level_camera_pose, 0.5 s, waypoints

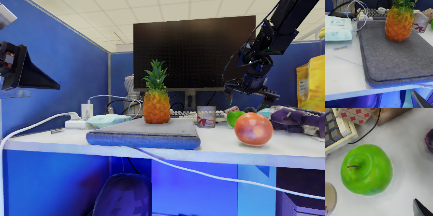R 308 6 565, 10 72 68, 83 32 -46, 87. L -229 -28 272, 41 21 89, 91 -12 -39, 88. Camera 99, 0 2 100, 100 0 0
R577502391510572568583532454087 L443493318541521589591488461088

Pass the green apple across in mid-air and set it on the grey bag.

R578514405509573568583532454088
